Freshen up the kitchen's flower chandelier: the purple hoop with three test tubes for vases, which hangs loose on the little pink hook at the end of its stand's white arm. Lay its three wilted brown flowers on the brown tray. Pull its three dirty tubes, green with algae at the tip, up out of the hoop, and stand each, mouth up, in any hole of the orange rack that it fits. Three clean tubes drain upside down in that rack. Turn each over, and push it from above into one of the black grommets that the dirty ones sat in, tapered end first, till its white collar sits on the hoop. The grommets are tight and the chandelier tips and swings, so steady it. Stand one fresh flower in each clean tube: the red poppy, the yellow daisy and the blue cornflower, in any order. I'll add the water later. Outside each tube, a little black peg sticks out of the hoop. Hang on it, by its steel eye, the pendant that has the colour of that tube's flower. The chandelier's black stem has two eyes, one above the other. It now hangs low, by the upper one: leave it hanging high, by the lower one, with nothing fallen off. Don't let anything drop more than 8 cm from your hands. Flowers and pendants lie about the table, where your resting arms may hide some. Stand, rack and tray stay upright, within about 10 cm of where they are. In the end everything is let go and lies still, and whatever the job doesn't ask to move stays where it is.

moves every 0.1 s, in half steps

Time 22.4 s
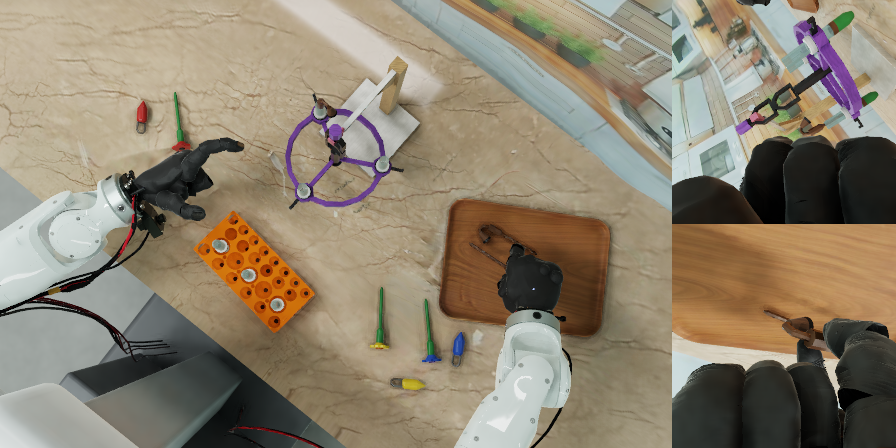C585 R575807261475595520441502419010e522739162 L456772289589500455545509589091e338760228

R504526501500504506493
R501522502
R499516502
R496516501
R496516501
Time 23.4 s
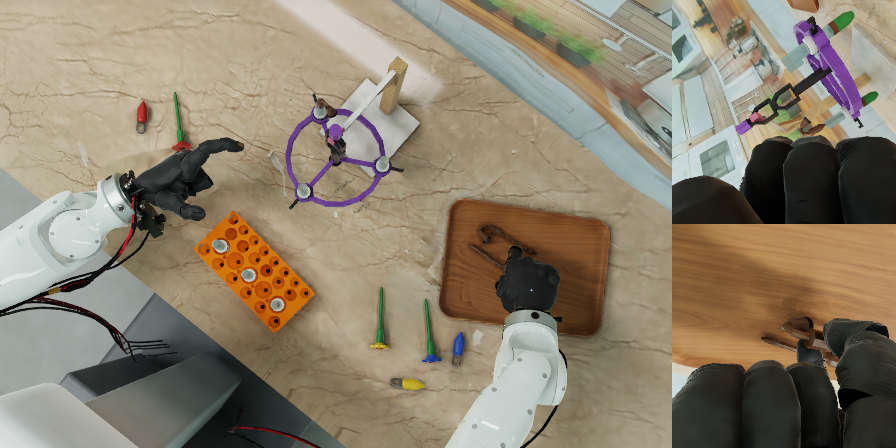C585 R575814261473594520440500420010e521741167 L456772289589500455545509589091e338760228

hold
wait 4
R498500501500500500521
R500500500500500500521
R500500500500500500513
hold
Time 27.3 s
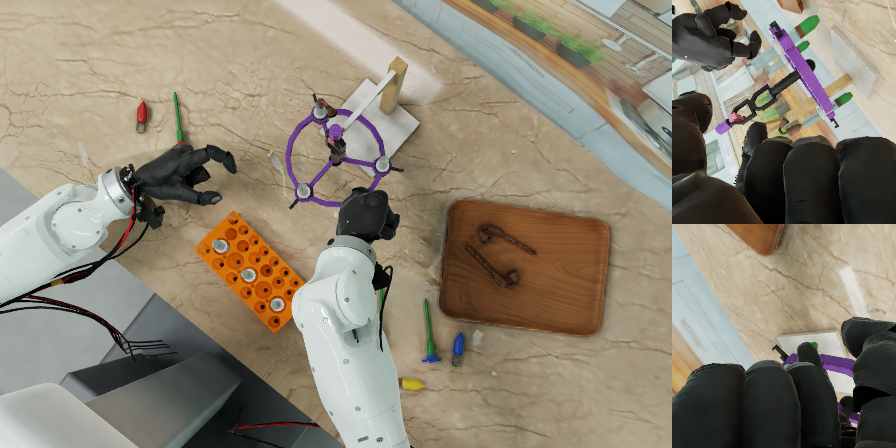C585 R513788282527596499474506404026e518744171 L453780293590500456544509589035e340761230

R427472534498486486500
R455480524500492492500
R458480527499492490500
R453476532496490485500
R437472541497488484500
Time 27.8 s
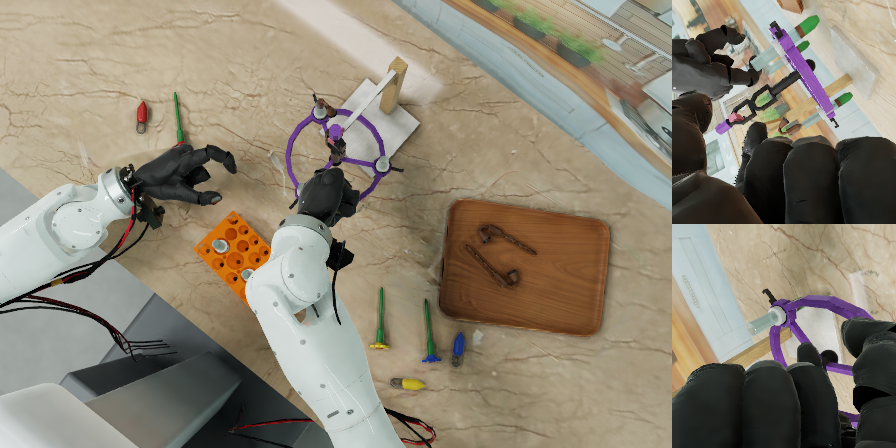C585 R500782289539592499484506402026e514745182 L453780293590500456544509589035e340761230

R462482528499492490500e480508537
R466486533497492490500e476504540
R465484544496494487500
R449474554497490484500
R468482534499494490500
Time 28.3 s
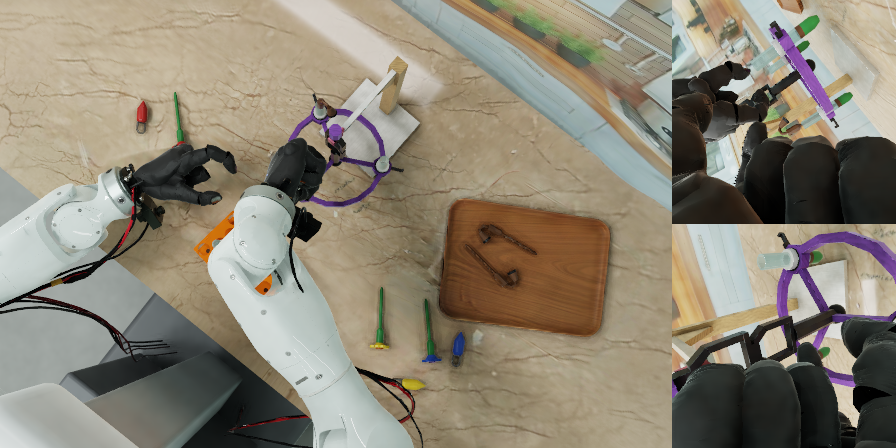C585 R490777299549587501492505400026e507744196 L453780293590500456544509589035e340761230

R476486538499494490500
R476486553496494485500
R465480564497492484500
R476486540499494490500
R483490540499494490500
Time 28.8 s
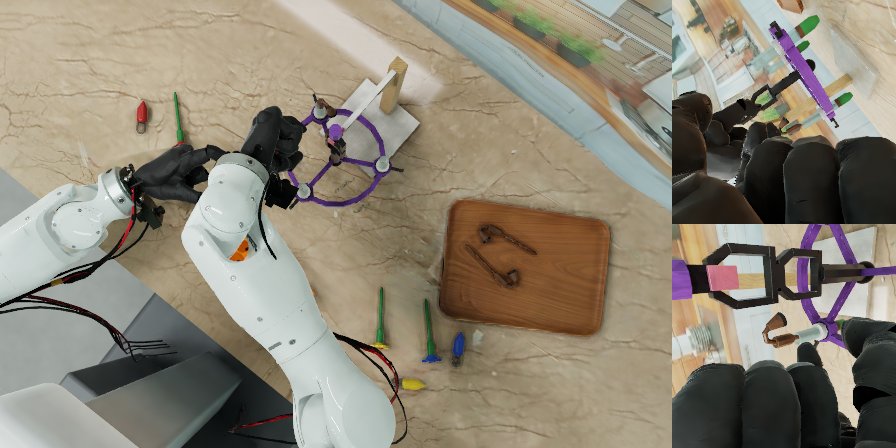C585 R484774310558581502498504400026e501740207 L453780293590500456544509589035e340761230

R488492551498494486500
R484490553496494487500
R488492543497496488500
R491494528500498492500
R498502521498498494500
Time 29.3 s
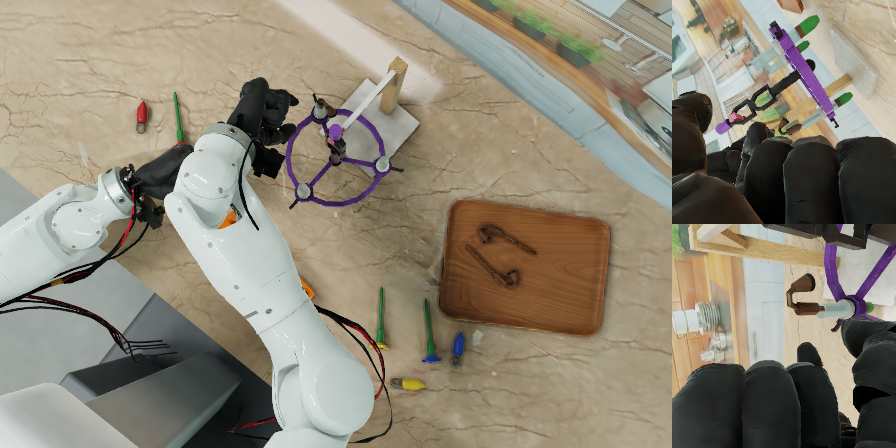C585 R481773320566575503502502400026e494736216 L453780293590500456544509589035e340761230

R504506522498496494500
R507504519498498494500
R506504515498498494500
R502504514
R504504513499498496500
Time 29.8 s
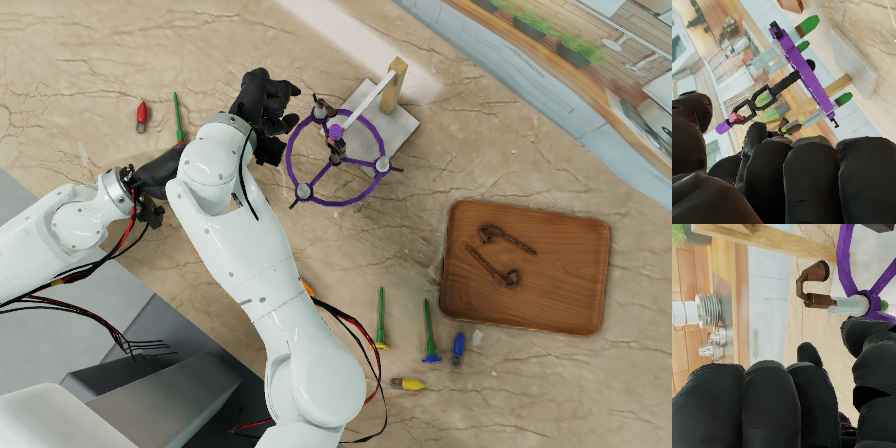C585 R482774325569573504504501400026e492734218 L453780293590500456544509589035e340761230

R504504513498498494500
R503504512
R500502506
hold
hold
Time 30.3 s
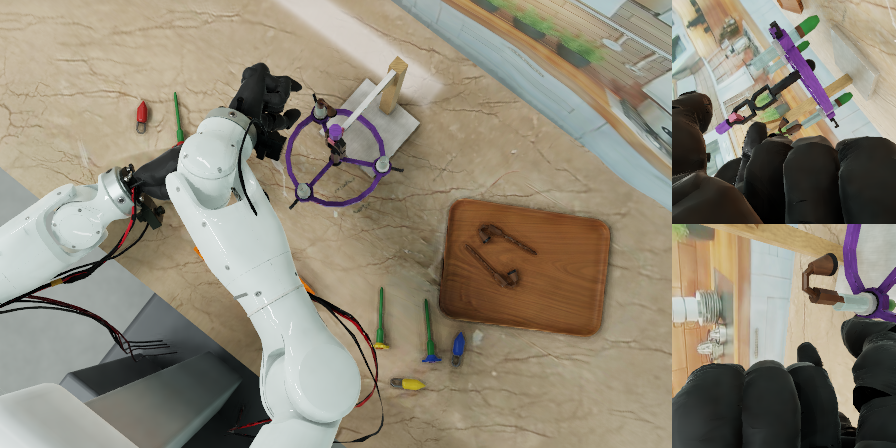C585 R483775326570571503505500400026e490733219 L453780293590500456544509589035e340761230

hold
R512510499
R522522498502500501500
R520520496
R517518493
R513516496502500501500
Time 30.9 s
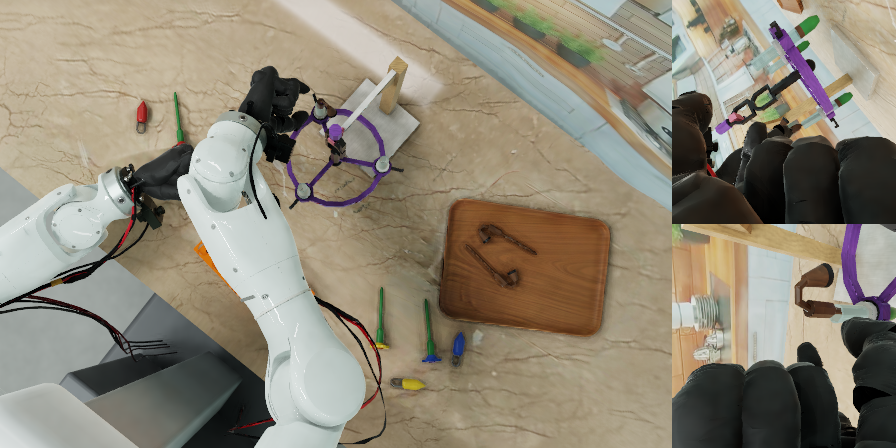C585 R486778326570571505505501400026e492734218 L453780293590500456544509589035e340761230

R513514496
R510510497
R511504501
R516504499
R518504499
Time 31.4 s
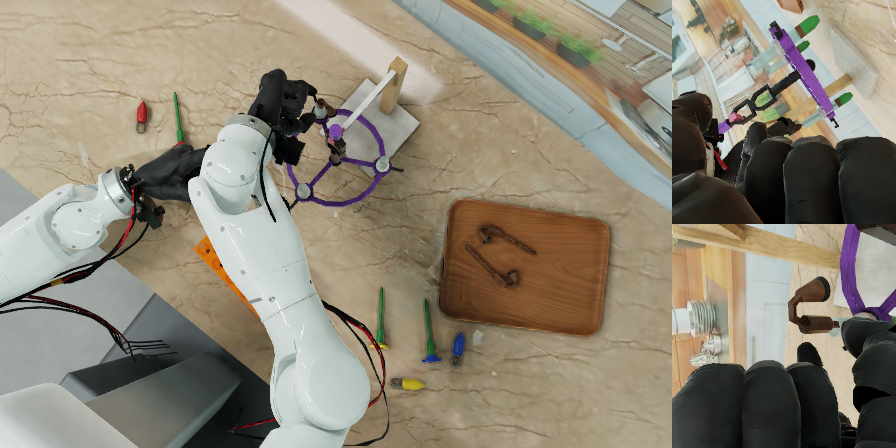C585 R489780326569572505506502400026e493735217 L453780293590500456544509589035e340761230

R519502501
R519502501
R513500500
R506500498
hold
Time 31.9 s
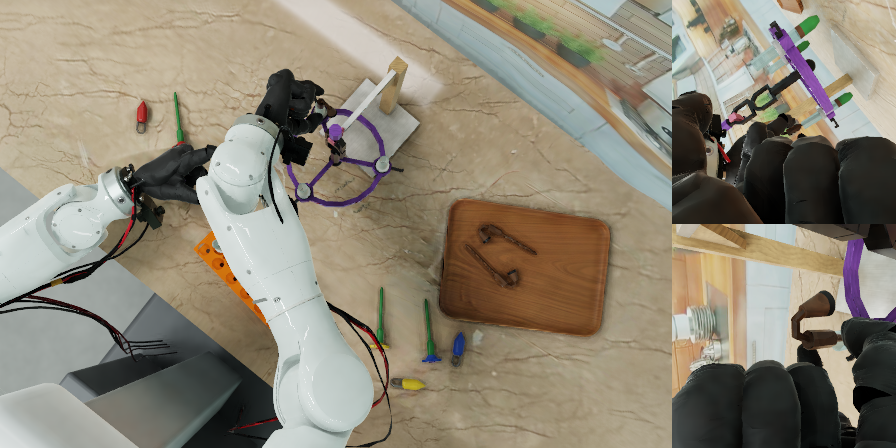C585 R491780326570572505505502400026e494734216 L453780293590500456544509589035e340761230

hold
hold
hold
R502498499
R504498499
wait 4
R500500500500500500473
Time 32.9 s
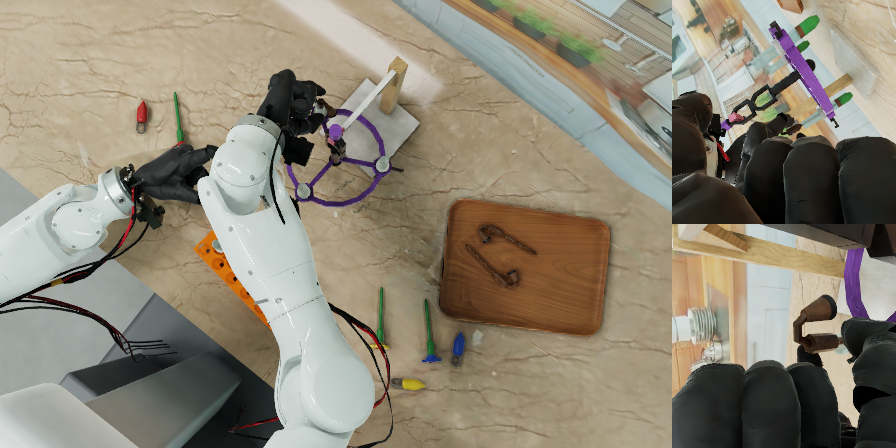C585 R492780326570572505505502400018e495734216 L453780293590500456544509589035e340761230

R500500500500500500473
R500500500500500500494
R500500500500500500494
R500500500500500500494
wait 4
R498486501
R496472501
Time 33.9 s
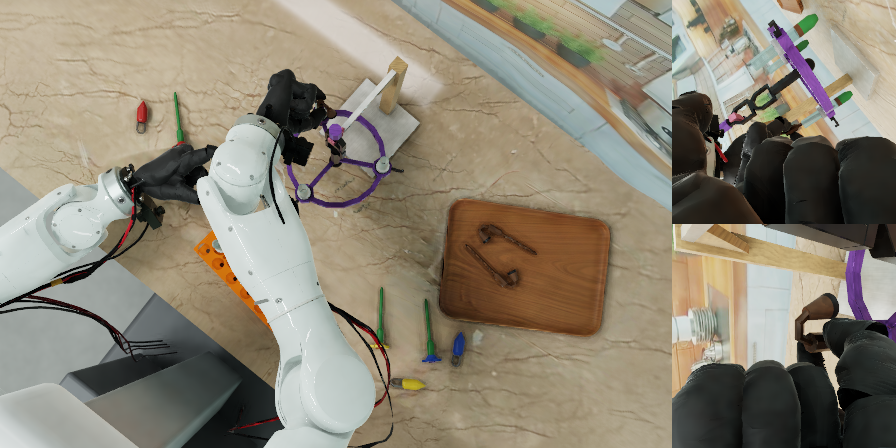C585 R492778326570572505505502400010e495734216 L453780293590500456544509589035e340761230

R497446503
R499430502
R501416504
R501412504
R515404502509508510494
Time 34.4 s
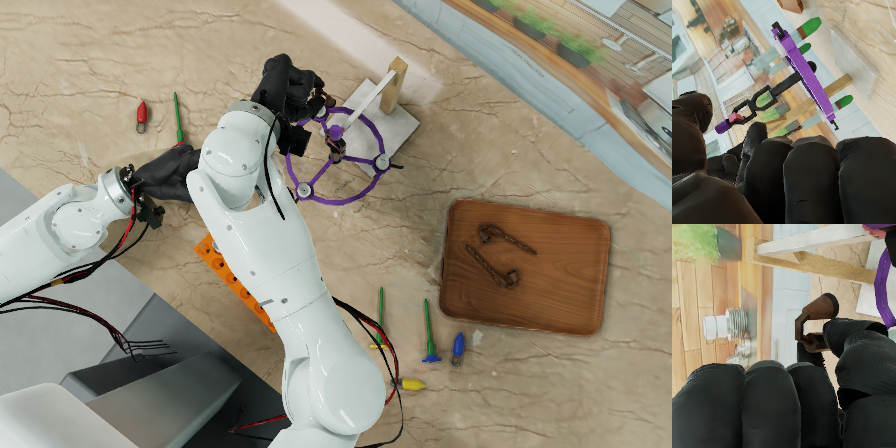C585 R492761326569573504504502400010e498729217 L453780293590500456544509589035e340761230

R527398499515516516494
R545406491521522521494
R550418486521522523494
R560436476521522523494
R563446473521522523494
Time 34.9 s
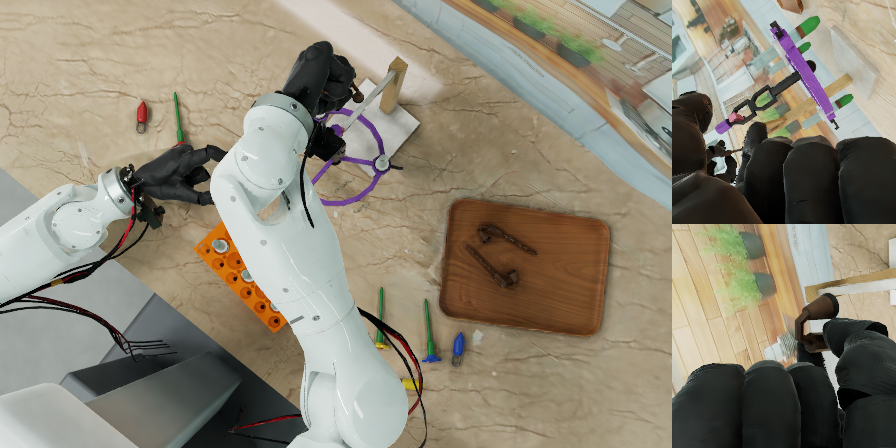C585 R504740322554584506484518403010e505726214 L453780293590500456544509589035e340761230

R564466469519522522494
R563478465517522522494
R541492476511514516494
R542504473510512514494
R550514465513514517494
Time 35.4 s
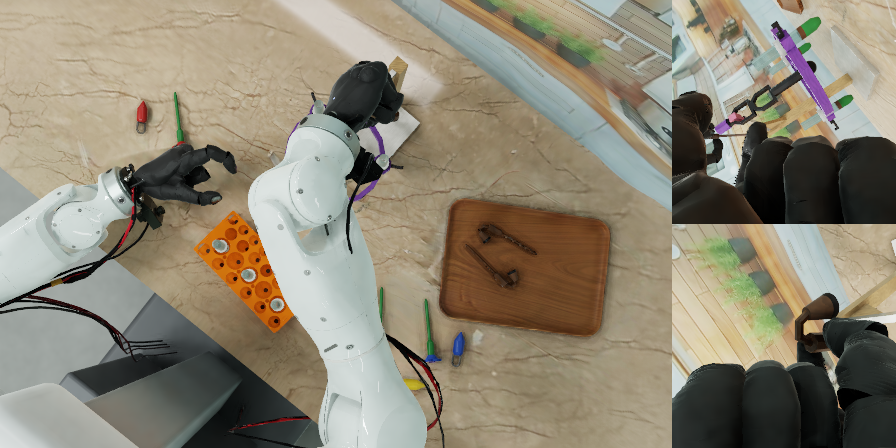C585 R516736315542590511466526410010e510730206 L453780293590500456544509589035e340761230

R550516465511514516494
R546524464510514514494
R545532462513514515494
R552540456511514516494
R531526472505508509494
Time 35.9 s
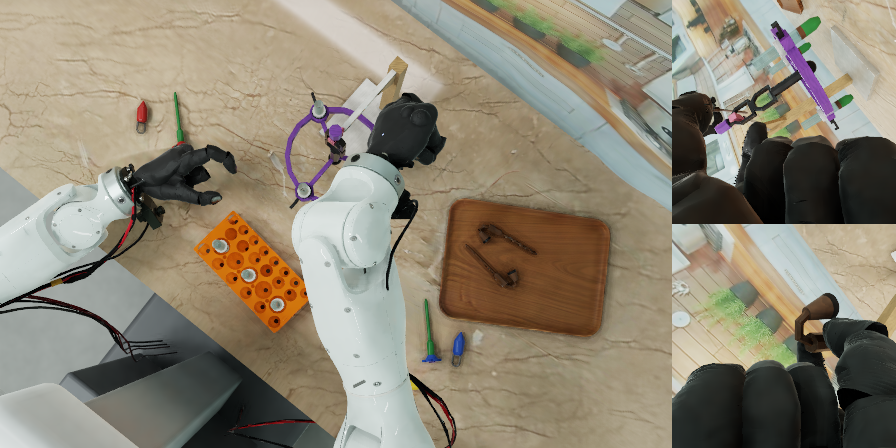C585 R528742306532594515452530417010e515737194 L453780293590500456544509589035e340761230

R530528473505508509494
R537534469510510512494
R550546456508514514494
R531532470505508509494
R530532473505508509494
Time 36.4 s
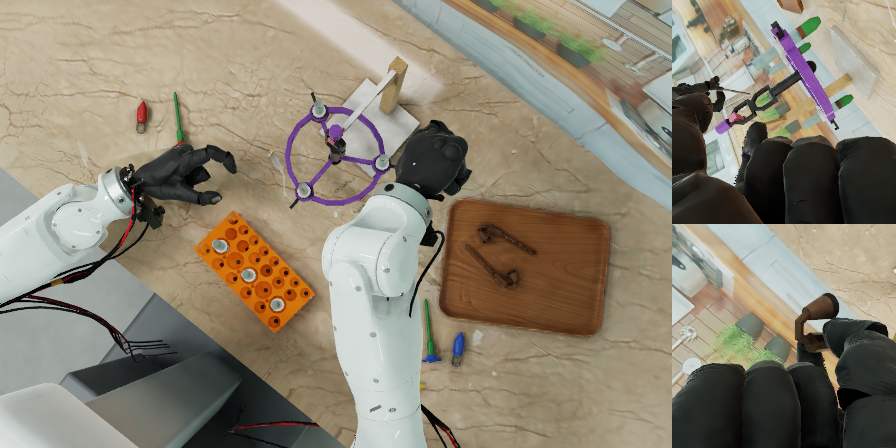C585 R537749298524595519443530423010e516741185 L453780293590500456544509589035e340761230

R537538469510510512494
R548550457508512512494
R529536471504508507494
R530534473504508507494e490520472
R535540469507510510494
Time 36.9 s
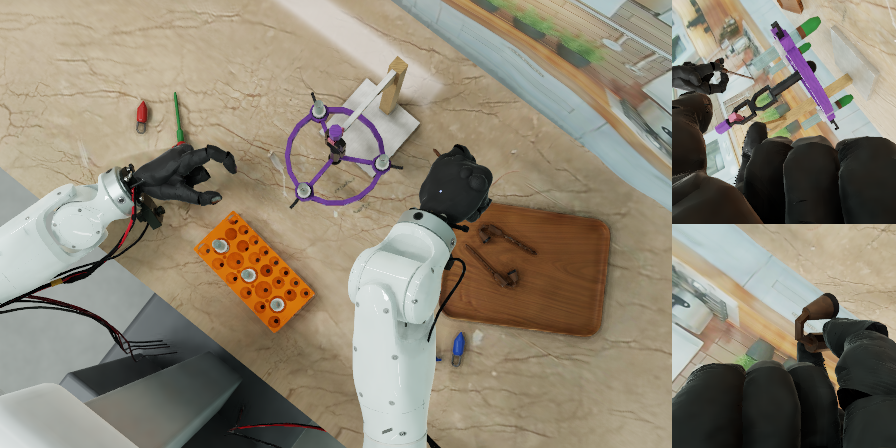C585 R545758291518595524435530430010e515746176 L453780293590500456544509589035e340761230

R546552458506512513494
R531538470505508509494
R533536472505510509494
R539544468507510510494
R550554458505514511494
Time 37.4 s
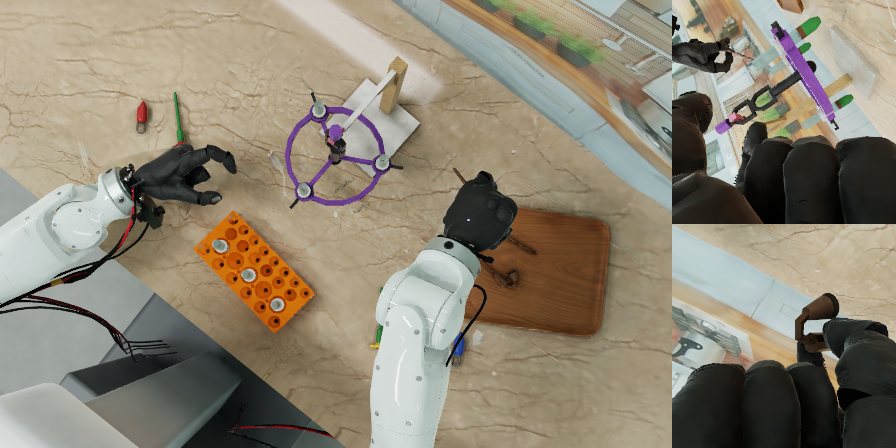C585 R555767284511595529427528438010e514749168 L453780293590500456544509589035e340761230

R533538470502510508494
R531536472505508509494
R541540469508510512494
R554552457506516513494
R535534471504510507494
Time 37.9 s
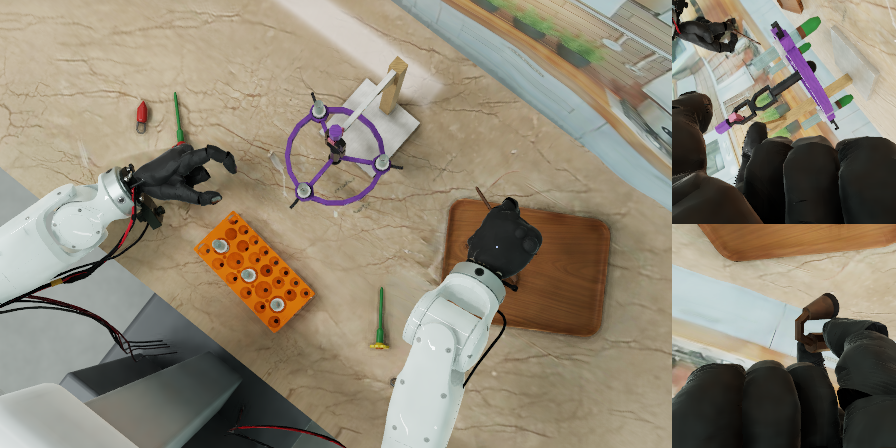C585 R564776276506594534419524446010e512751162 L453780293590500456544509589035e340761230

R534534473504510507494
R543538469507512510494
R553548460506516515494
R536534473503510510494
R536532475505510509494
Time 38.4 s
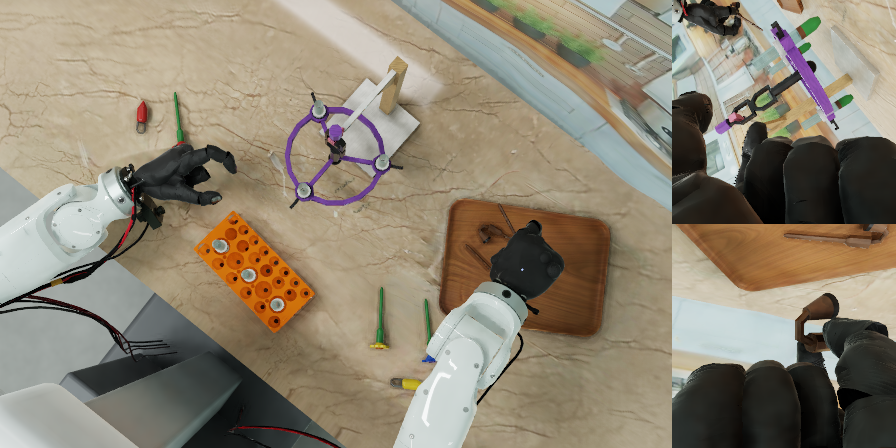C585 R574784270501592539413520455010e511752160 L453780293590500456544509589035e340761230

R544536473510512512494
R556546463508516512494
R535532475505512509494
R533530478505512511494
R545536475508514512494
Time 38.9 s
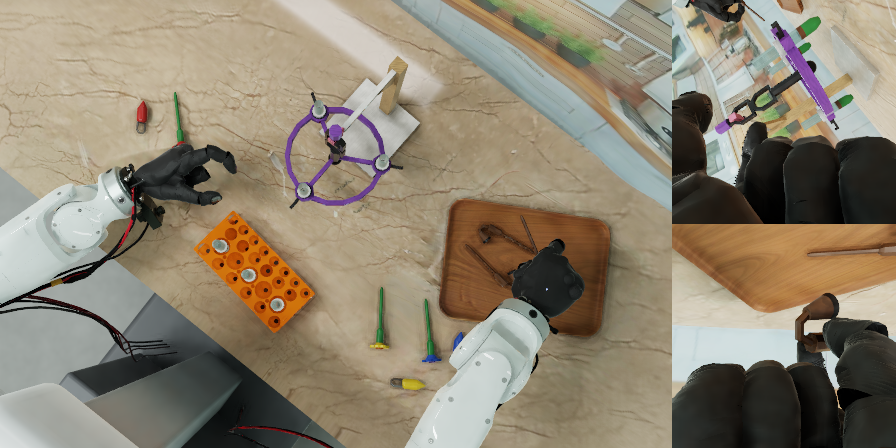C585 R584792264497589546407514466010e510753161 L453780293590500456544509589035e340761230

R559544466508516514494
R538528479505510509494
R536528481507512508494
R543536481510516514494
R549546473508518514494
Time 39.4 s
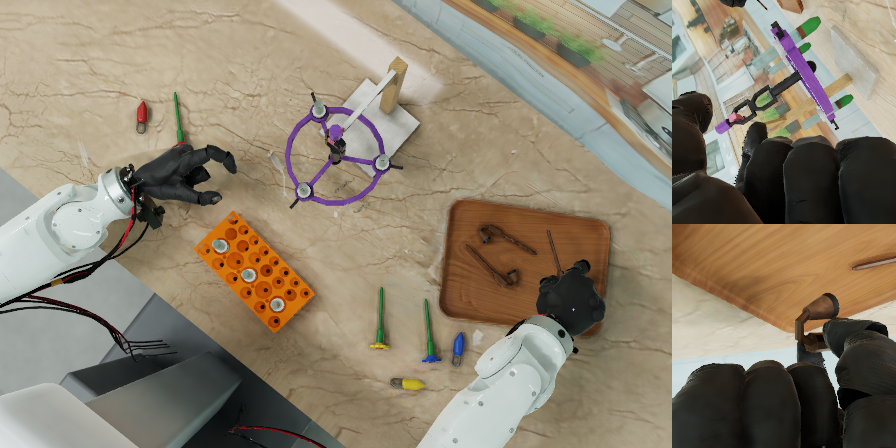C585 R596801258493585553403506478010e510752165 L453780293590500456544509589035e340761230

R533528484505510509494
R518530491504508507494
R515532496506508507494
R511538495504506507494
R511528495504506505494
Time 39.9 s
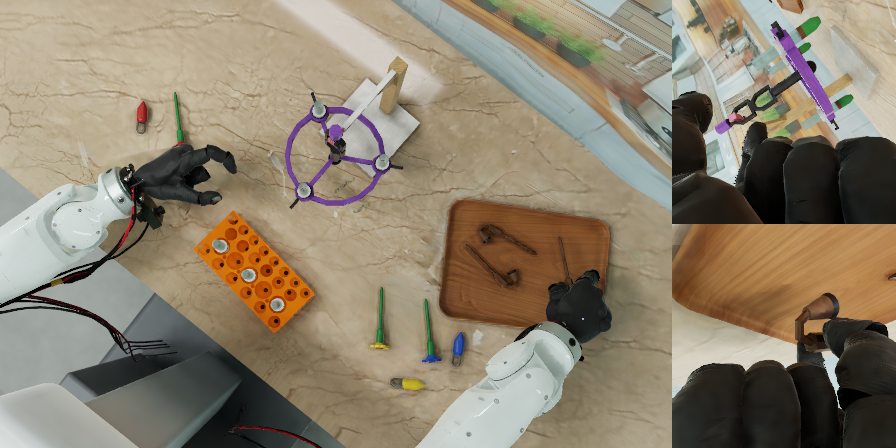C585 R601808255492582557401501485010e511751170 L453780293590500456544509589035e340761230

R505522496
R502520499
R500518500
R498518501
R496518501
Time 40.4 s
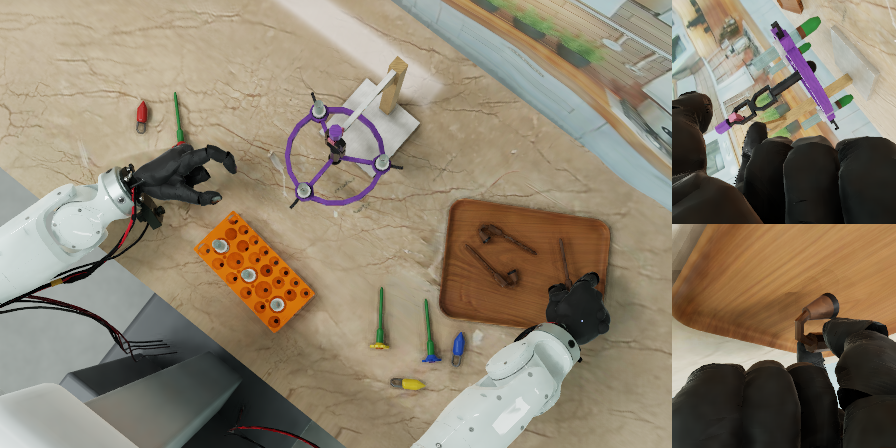C585 R601812255492581558401500486010e511751173 L453780293590500456544509589035e340761230

R496520501
R498514501
R498508501
R499504502
R497504503
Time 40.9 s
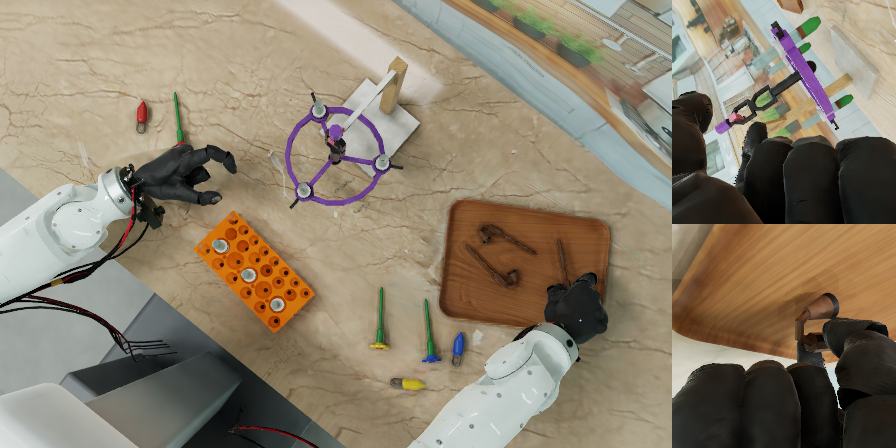C585 R601814255492581557401500486010e511750174 L453780293590500456544509589035e340761230

R496504501
hold
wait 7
Re521484486
Re540464474
R506500492493496496494e545454476
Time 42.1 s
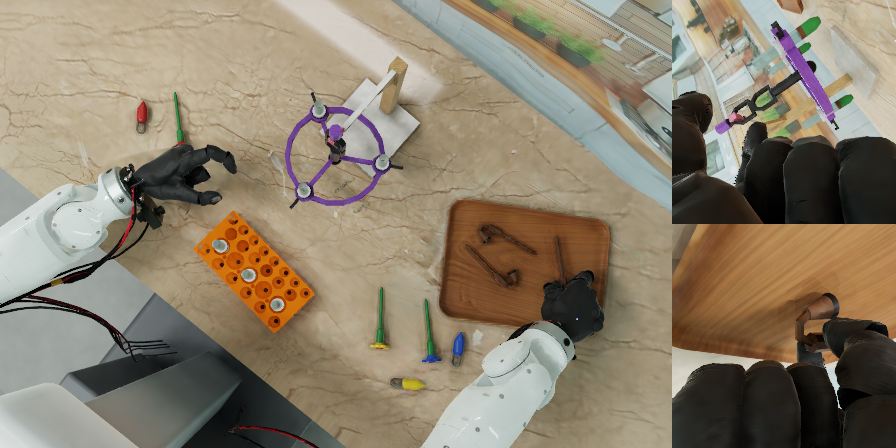C585 R600815256491580559401499487010e515747171 L453780293590500456544509589035e340761230

R506500492493496496494
R507498494495498497494
R505498496
R505498496
R505500496
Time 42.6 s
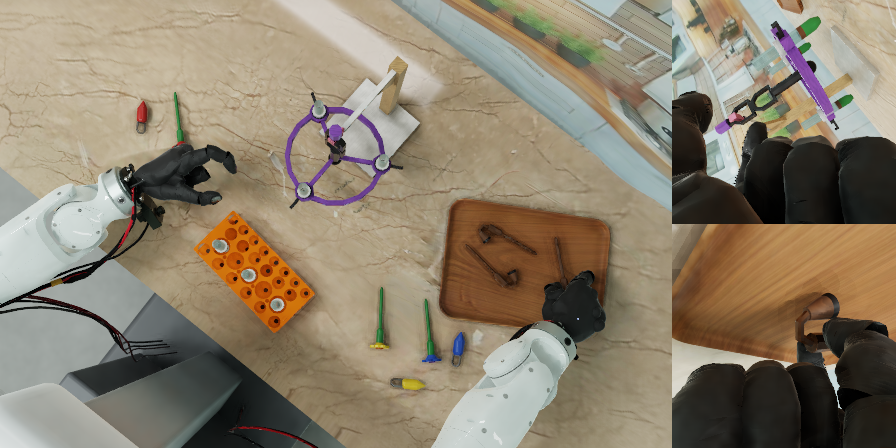C585 R601815255491582557401500486010e518744170 L453780293590500456544509589035e340761230

R505500496
hold
hold
hold
R500498500500500500522
R500498500500500500522
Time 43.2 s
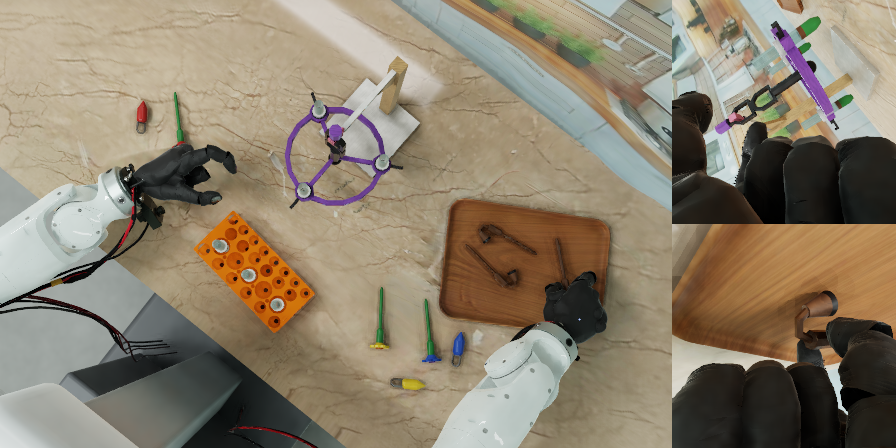C585 R601814255492582557401500486019e518744170 L453780293590500456544509589035e340761230

R500500500500500500513
hold
hold
hold
hold
R500478492 L511498501502500508500
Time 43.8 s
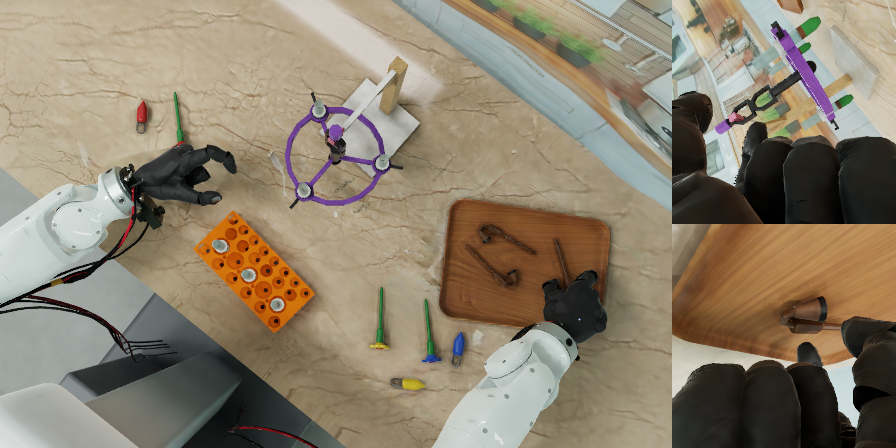C585 R601814255491582557401499486026e518744169 L453781293590501456544510589035e340761231

R499456484501500502500 L524498503507502517500
R487446470510498512500 L538488501512502521500
R471450458516496520500 L546482501516502527500
R459462452517494524500 L553474495516504527500
R451470454519492524500 L553472495516504527500
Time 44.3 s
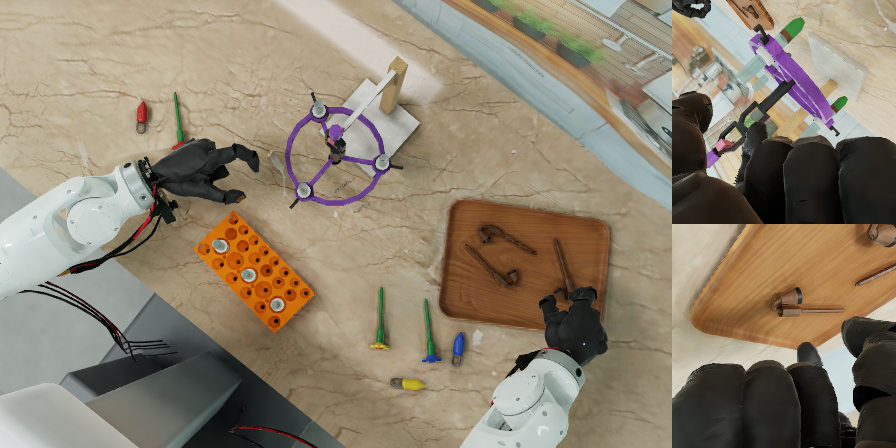C585 R594802248477571566403485482026e519741152 L464779294586527456542510590035e342761235

R468484470511494516500 L536478496511504516500
R464490471511496516500 L540478495511504516500
R447480474517496524500 L552484493514502527500
R464490475509498516500 L540476493511502516500
R461490480509498518500 L545476489511502516500
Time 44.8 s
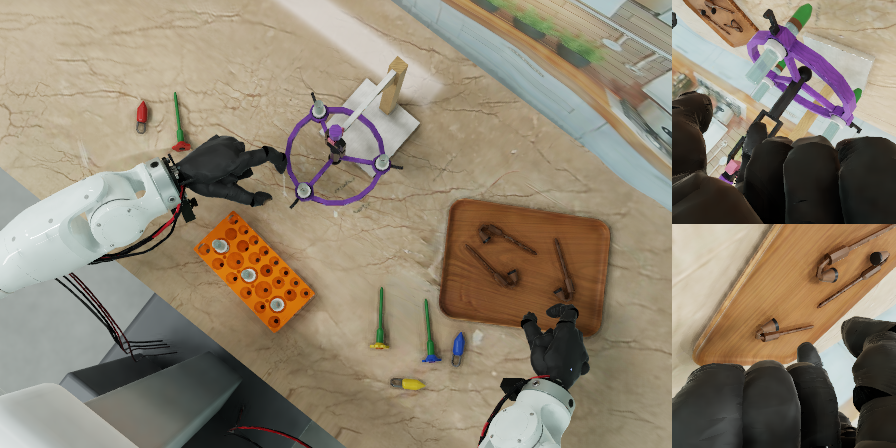C585 R584799242464558573407471477026e517739140 L473776293578547459542509590035e348763243

R441482484518500526500 L559488487512502528500
R460490485511500516500 L549476488508504514500
R459494489507502517500 L550478487510502514500
R448484494512504526500 L561494487514500525500
R459490495507502519500 L556484484509504516500
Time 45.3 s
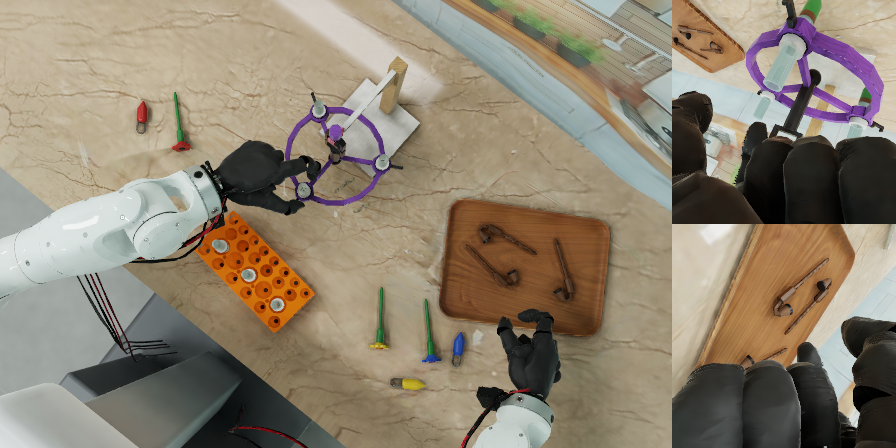C585 R571795240455541580414456474026e514738132 L486774289566565463541510591035e361764253

R460494497507504519500 L554486486509504516500
R449486502509508524500 L563498486511500524500
R456490500506506519500 L558490485509502516500
R456490505506506519500 L562490484511502516500
R450488508509510524500 L567500487513500523500
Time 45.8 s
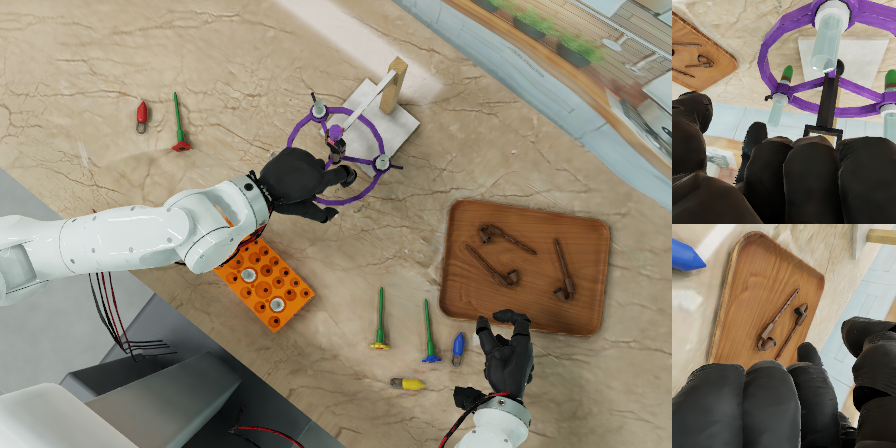C585 R561793240454526585423441476026e511738127 L500775287552580470538509592035e378762261

R457490508507506519500 L560494483509502518500
R455494509506506521505 L561492487510502520500
R448488515506512527505 L568502489512500526500
R456490513504508520500 L557494490511502518500
R453490518506508519500 L558496492512502519500e582470495
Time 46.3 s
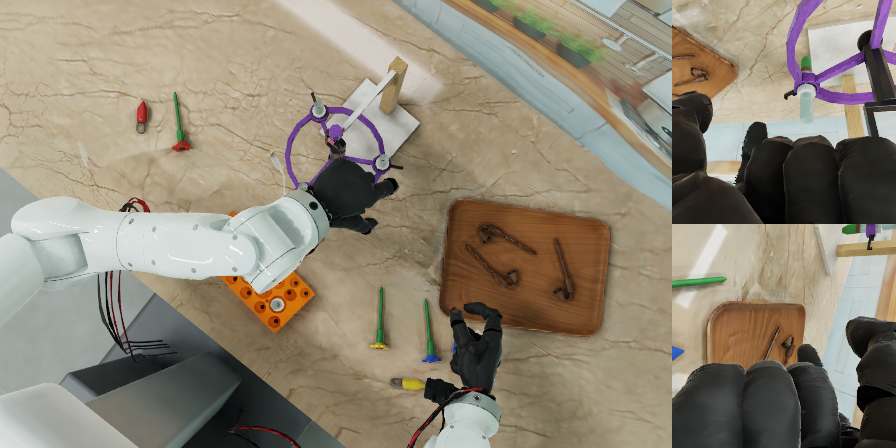C585 R549791244458512590434428479030e506741125 L514776284536591478537508593035e400754266

R447488524506514529500 L565506496514500527500e602458485
R432488532506514534500 L572500496515500529500
R435488534505514532500 L562498507517500530500
R436490539505514532500 L542494530517502530500
R438492543503514532500 L525492543517502530500
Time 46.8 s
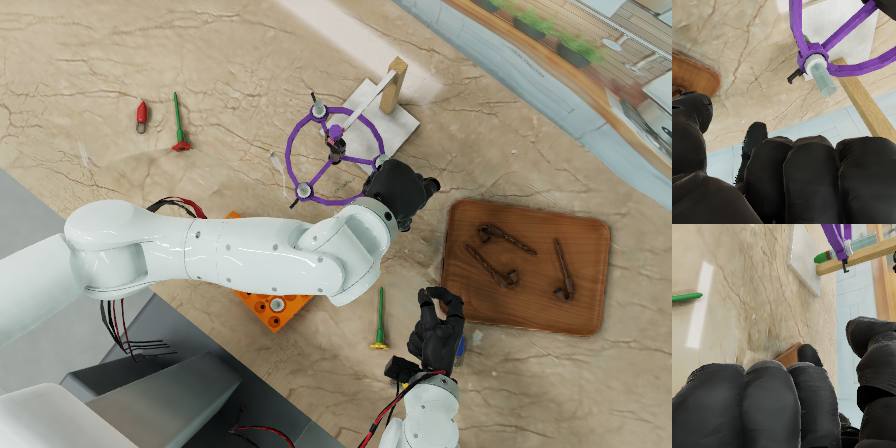C585 R534790251469499595455412485030e498750127 L527777287509599491536505593035e421741264

R459492531502508520500 L510492535511500518500
R466492533503506516500 L492496538510502514500
R463498538500510521500 L475502557513502517500
R455496544500508523500 L471502567513500517500
R459500552498506521500 L473512551510500514500
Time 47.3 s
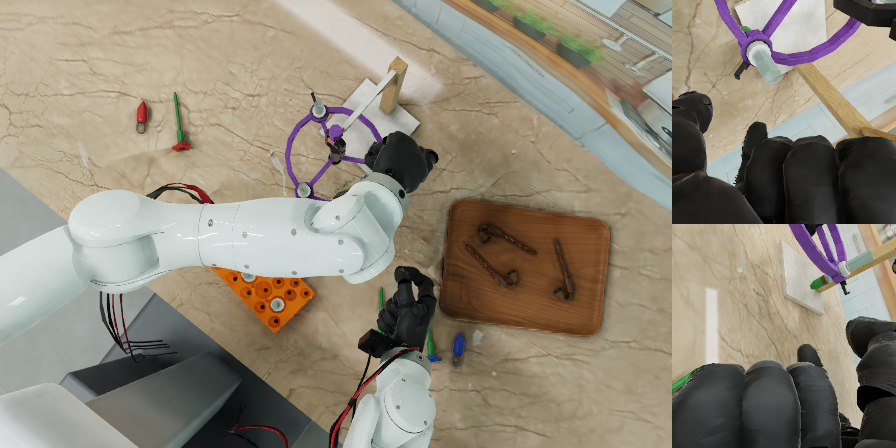C585 R524790260478495597472405489030e491758135 L523777299495600501537501593035e425735266

R461506559496508522500 L476522538508500512500
R463506559496508522500 L476526532508500512500
R466510562493504521500e499520563 L487512518504500507500
R474512562493504519500e513510561 L496502507
R481512556493502512500
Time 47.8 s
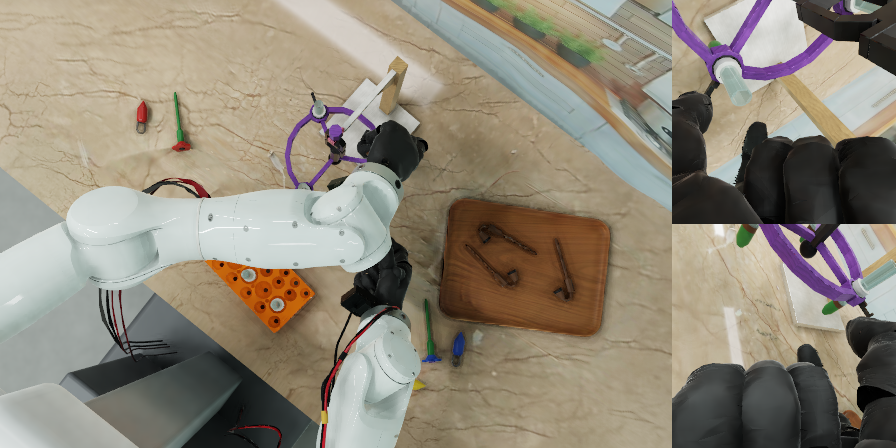C585 R516794275484498599490401496030e488764150 L520781304488599505537500593035e425734267

R484508546495502510500
R491504528498500507500
R494502523500500506500e527492513
R496506522497502505500e532488511
R499506519496500501500
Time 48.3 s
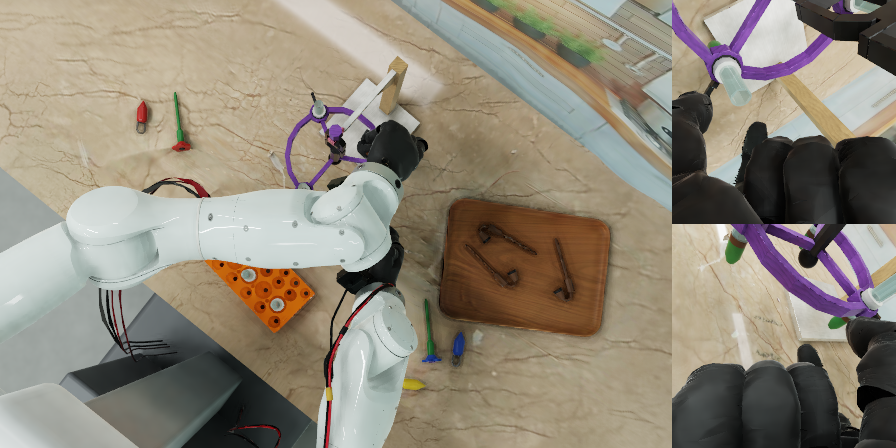C585 R513795282485499599496400499030e491764157 L520781304488599505537500593035e425734267

R499504517499500502500
R498504515499500504500
R496504514e522492510
R498502515499500502500e528488509
R501504512496500501500
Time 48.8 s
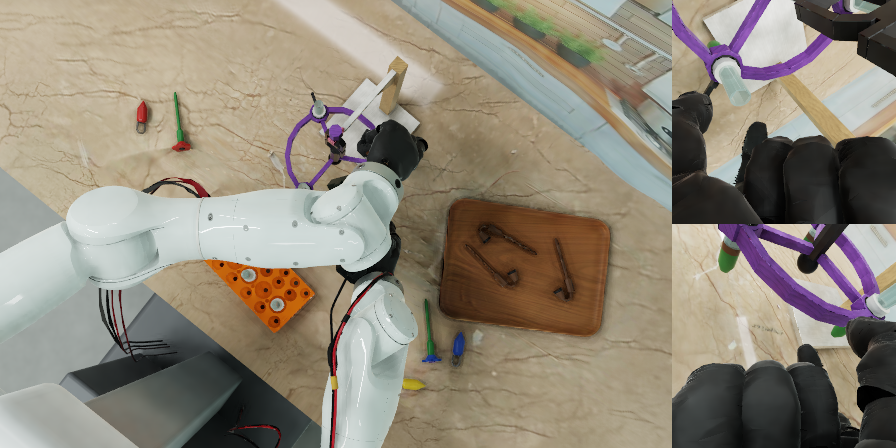C585 R513796285486500599500400500030e494763160 L520781304488599505537500593035e425734267

R502502508
hold
Re510496497
Re510496497
hold
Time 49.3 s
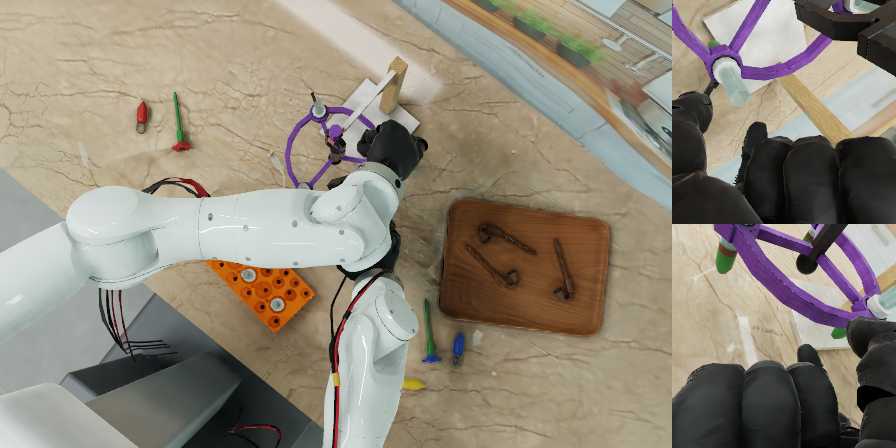C585 R512797286485500599500400500030e495763161 L520781304488599505537500593035e425734267

hold
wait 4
R500498515
R499498525
R497496524
R497498518
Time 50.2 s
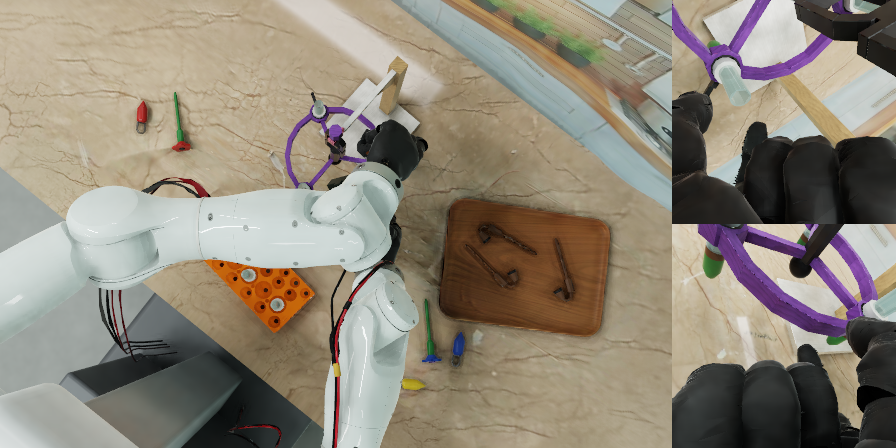C585 R513796290486500599500400500030e495762165 L520781304488599505537500593035e425734267

R496500516e516492512
R497498518e520490511
R500500515
R499500511
R498500507500500500469
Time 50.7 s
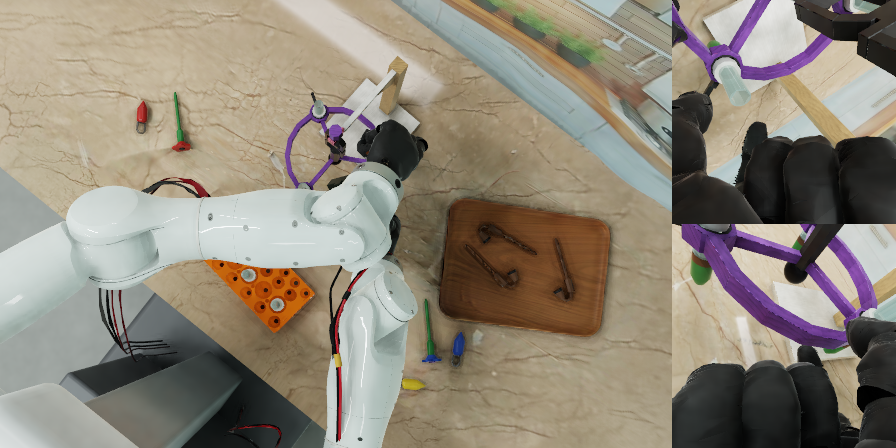C585 R512796293486500599500400500021e498761167 L520781304488599505537500593035e425734267

R499498502500500500469
R498498501500500500491
R498500501500500500491
R498500501500500500491
R500502500
R501506498
R501506498
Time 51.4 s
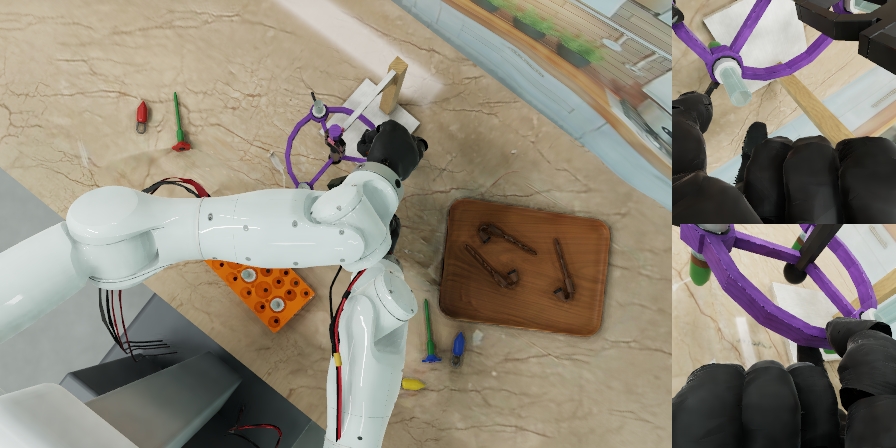C585 R512796293486500599500400500012e498761167 L520781304488599505537500593035e425734267

R499506498e509494495
R499506498e509496495
R501504498
R501504496
R501506496
R501504498
R499504498
R499506498
R499506498
R499504496
R499504496
R499504498
R499506498
R499506498
R499504498
R499504496
R499504496
R499504498
R499506498
R499506498
R499504496
R499504496
R499504498
R499506498
R499506498 L496512501
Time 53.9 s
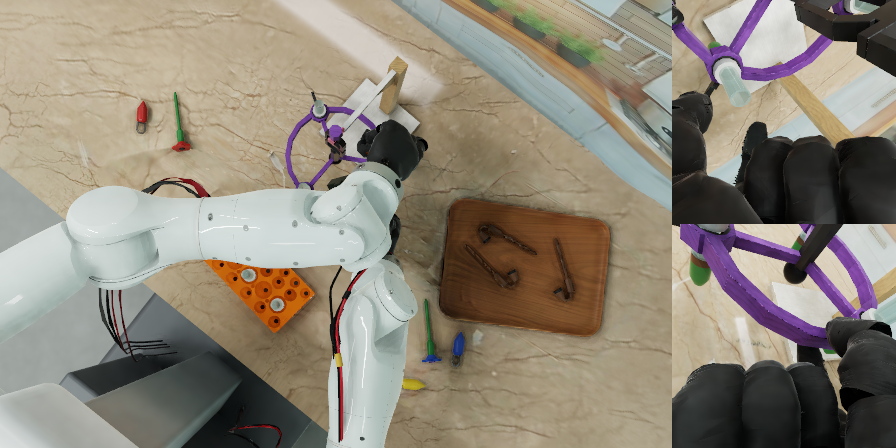C585 R512797293486500599500400500012e499760167 L520781304488599505537500593035e425734267

R499504498 L494522502502500501500
R499504496 L492528502
R499504496 L496520499
R499504498 L498514499
R499506498 L498514499
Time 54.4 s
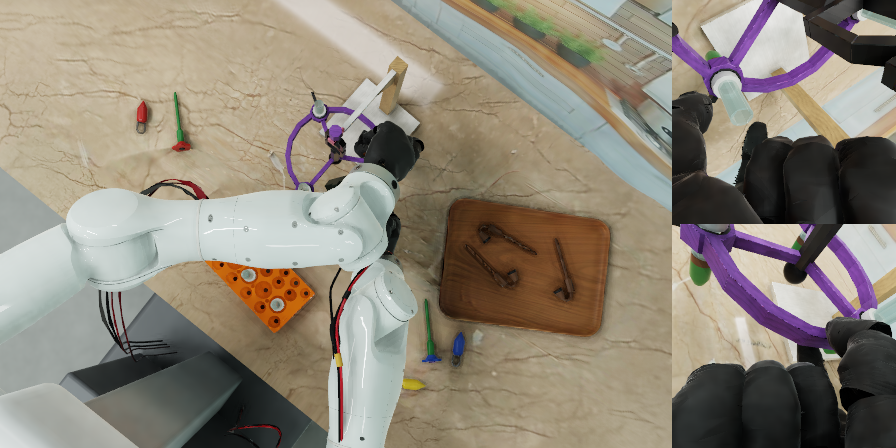C585 R512797293486500599500400500012e499760167 L519785305488599505537499593035e424736266

R499506498 L498516499
R499504498 L498518499
R499504496 L498518499
R499504496 L499512498
R499504498 L499506498
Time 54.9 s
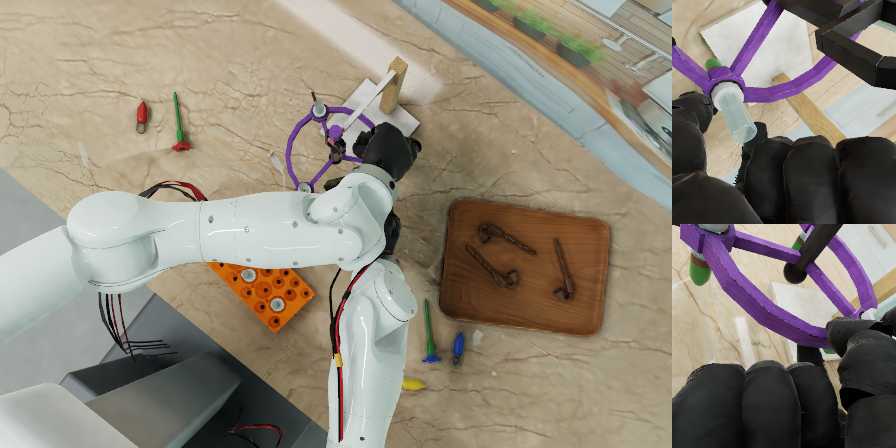C585 R512797293486500599500400500012e499760167 L518789305487599506537499593035e424737266

R499506498
R499506498 L501502496
R499504498 L501500496
R499504498
R499504498
R499504498
R499504498
R499504498
R499504498
R499504498
R501504498
R501504498
R499504498 L500500500500500500464
R499504498 L500500500500500500464
R501504498 L500500500500500500488
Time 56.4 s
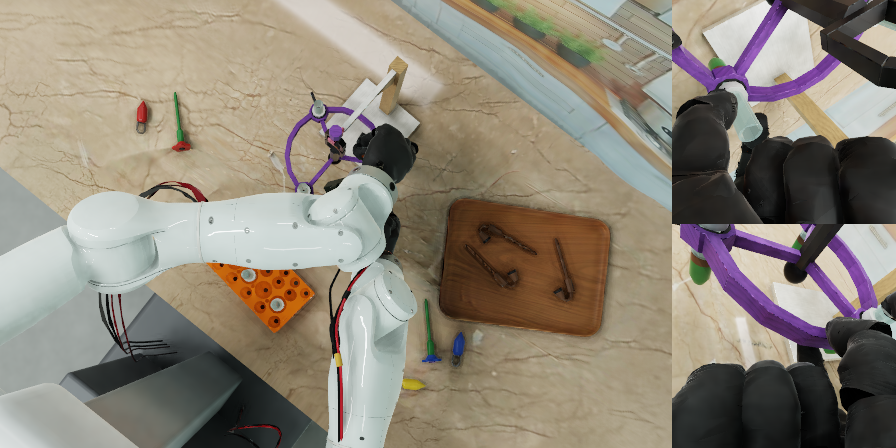C585 R512797293486500599500400500012e499760167 L518789305487599506537500593014e424737266

R501504498 L500500500500500500488
R501504498 L500500500500500500488
R501504498
R501504498 L500500500
L500500500
hold
L500500500
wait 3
L500496500
L500490500
L501484502
L501482502
L501484502
L501482504
